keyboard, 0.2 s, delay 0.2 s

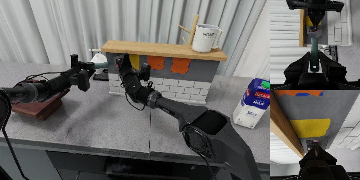R -50 308 635, -29 -2 96, -1 100 2, 0. L -184 303 594, 54 2 84, 0 100 -2, 27. Camera 503, 1 58 82, 100 -2 0

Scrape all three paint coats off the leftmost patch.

R> d18 s3 e2 L> d17 f1 w2 e2 x27
